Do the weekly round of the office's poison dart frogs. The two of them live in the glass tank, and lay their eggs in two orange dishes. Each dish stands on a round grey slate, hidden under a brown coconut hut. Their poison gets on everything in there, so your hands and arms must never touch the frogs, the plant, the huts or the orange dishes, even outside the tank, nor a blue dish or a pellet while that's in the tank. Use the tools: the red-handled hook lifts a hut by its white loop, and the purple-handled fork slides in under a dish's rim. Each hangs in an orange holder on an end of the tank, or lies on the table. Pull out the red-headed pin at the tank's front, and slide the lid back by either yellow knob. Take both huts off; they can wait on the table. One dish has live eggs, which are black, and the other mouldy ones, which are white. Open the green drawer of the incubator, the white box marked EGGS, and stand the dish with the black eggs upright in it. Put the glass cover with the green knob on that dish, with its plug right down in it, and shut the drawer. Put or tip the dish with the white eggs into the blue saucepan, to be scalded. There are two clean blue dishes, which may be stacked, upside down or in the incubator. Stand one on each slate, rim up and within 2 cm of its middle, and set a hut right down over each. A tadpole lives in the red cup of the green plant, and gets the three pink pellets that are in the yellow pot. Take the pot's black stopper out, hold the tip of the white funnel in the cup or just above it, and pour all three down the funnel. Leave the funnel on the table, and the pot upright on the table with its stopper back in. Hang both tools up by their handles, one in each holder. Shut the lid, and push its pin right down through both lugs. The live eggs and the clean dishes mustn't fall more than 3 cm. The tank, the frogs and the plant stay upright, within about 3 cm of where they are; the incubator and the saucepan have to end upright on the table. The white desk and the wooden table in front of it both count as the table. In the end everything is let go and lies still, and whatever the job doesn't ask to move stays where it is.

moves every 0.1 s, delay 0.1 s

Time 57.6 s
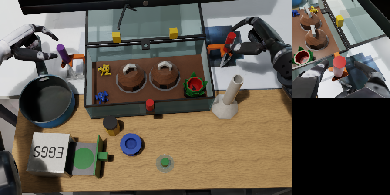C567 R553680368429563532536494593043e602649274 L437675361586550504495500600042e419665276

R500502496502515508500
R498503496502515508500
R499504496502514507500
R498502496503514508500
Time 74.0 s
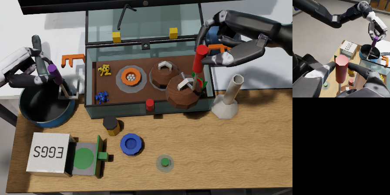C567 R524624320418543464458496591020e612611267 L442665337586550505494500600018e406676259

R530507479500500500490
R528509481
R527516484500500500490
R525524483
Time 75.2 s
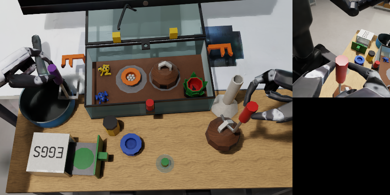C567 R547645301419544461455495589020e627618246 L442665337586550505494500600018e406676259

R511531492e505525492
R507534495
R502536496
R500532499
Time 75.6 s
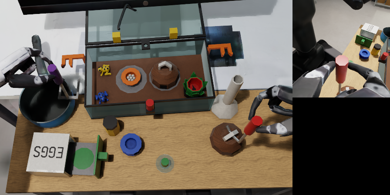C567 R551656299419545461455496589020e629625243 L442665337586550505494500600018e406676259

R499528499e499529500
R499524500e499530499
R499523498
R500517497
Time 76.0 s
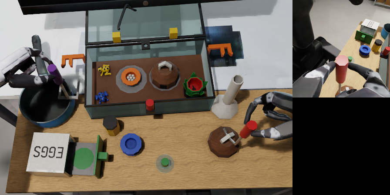C567 R551664299419544462455495589020e628632243 L442665337586550505494500600018e406676259

R499508498
R499503499
R499502499
R502502493
R505502488
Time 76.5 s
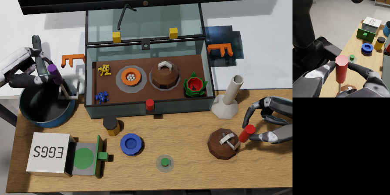C567 R551667299419543461455496589020e628635242 L442665337586550505494500600018e406676259

R506503490e504510487
R505502495e502514490
R506505489
R507507482498499500490
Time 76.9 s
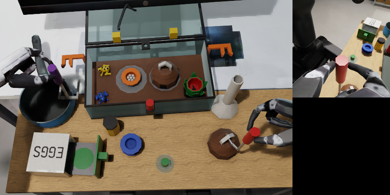C567 R553666296419544462455495589020e630636239 L442665337586550505494500600018e406676259

R507505485
R508503488e503507485
R507502488e503510484
R505505491
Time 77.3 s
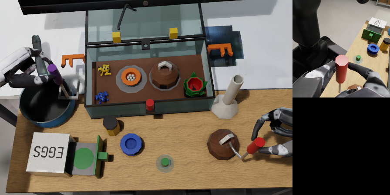C567 R555666291419544461454494589020e631637234 L442665337586550505494500600018e406676259

R502507494
R501504497
R502493496
R504485493
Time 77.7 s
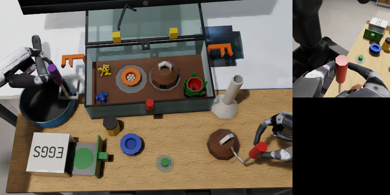C567 R556667289419543461455496589020e631638232 L442665337586550505494500600018e406676259

R503489495e502499491
R503497498e501505494
R500502498
R500504498
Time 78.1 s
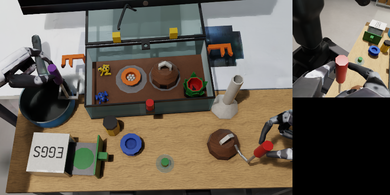C567 R557663288419544461455495589020e632637230 L442665337586550505494500600018e406676259

R500503498
R500502499
R500502499
hold
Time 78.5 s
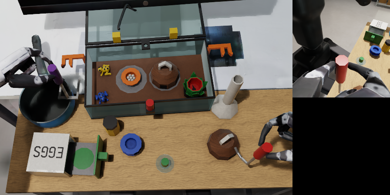C567 R557664288419544461455496589020e632636230 L442665337586550505494500600018e406676259

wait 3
R496487504500501500490
R493474509500503501490
R486459516502504501490
R482452522503505500490
R476463526503505500490e493499523
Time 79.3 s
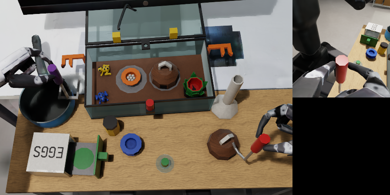C567 R554655292417542463459499591020e632635232 L442665337586550505494500600018e406676259

R473477528504505500490e490508528
R471486526503505501490
R471491525502505501490
R471493527502505501490
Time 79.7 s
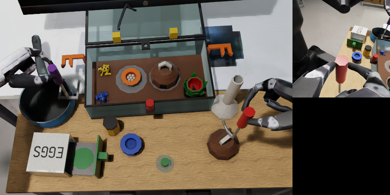C567 R545648303414544472468498595020e629636241 L442665337586550505494500600018e406676259

R470494527502505501490
R470494527502506502490e484497531
R470494528502506502490e484491531
R472493528502506500490
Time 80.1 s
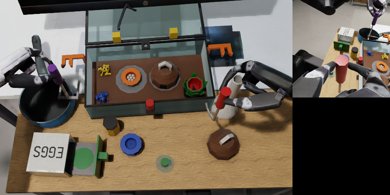C567 R535649313412543481477497597020e623638252 L442665337586550505494500600018e406676259

R472491529502506500490
R470492528501505501490
R469495526500505502490e477492530
R469498526501505502490e477489529
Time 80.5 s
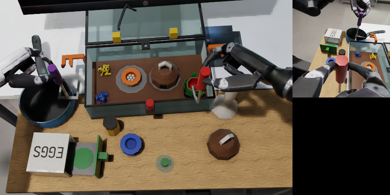C567 R526648325411544490487497599020e615638263 L442665337586550505494500600018e406676259

R471500527502505500490
R471499527502506501490
R475510521501504501490
R480519514500502501490e483500515
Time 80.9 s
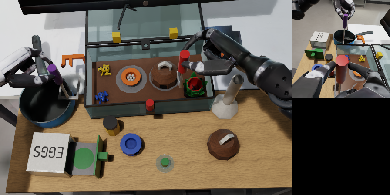C567 R516649335410543498496496600020e607637273 L442665337586550505494500600018e406676259

R486521511500503500490e487495511
R490516509
R492505507
R494506505501501501490
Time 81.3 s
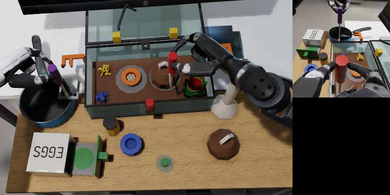C567 R511658339410544500499497600020e602638277 L442665337586550505494500600018e406676259

R496507505e495490505
R497508504e496486506
R498506504
R498500506502502501490
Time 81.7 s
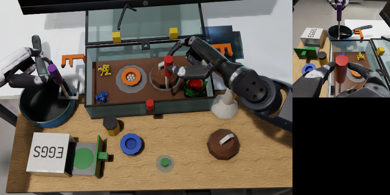C567 R510662340410544500499497600020e600636278 L442665337586550505494500600018e406676259

R498502505
R497505503e495493504
R498505502e496489504
R499500502
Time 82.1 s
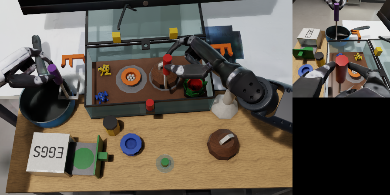C567 R509665341410543502500496600020e599636279 L442665337586550505494500600018e406676259

R499493503
R500495502
R500497502
R500497502
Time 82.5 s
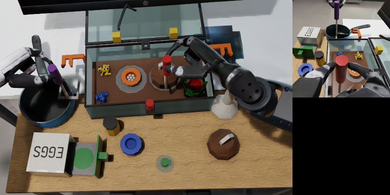C567 R509664341410543502500496600020e598634280 L442665337586550505494500600018e406676259

R500498502
hold
hold
hold
